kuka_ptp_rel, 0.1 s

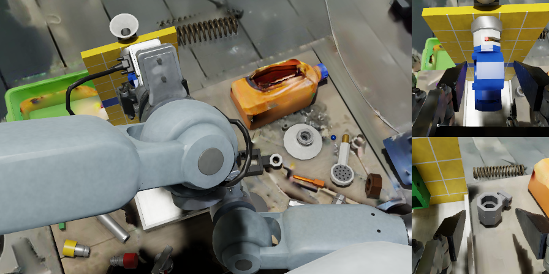R joints -48 55 -36 115 55 -4 78, 456 -122 71, 85 -16 -51, -18 -98 0, 55. L joints -56 -72 80 -120 -156 -14 -78, 475 -25 329, 71 -1 -71, -5 -100 -4, 50. Camera 100 30 984, 35 -15 -92, -39 -92 0

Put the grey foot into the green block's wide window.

R: PTP_REL {A1 -0.01, A2 0.06, A3 0.01, A4 -0.38, A5 0.03, A6 0.24, A7 -0.17}
R: GRIP(53.9)
L: PTP_REL {A1 0.00, A2 -0.21, A3 -0.02, A4 0.11, A5 0.15, A6 -0.11, A7 0.07}
L: GRIP(50.0)
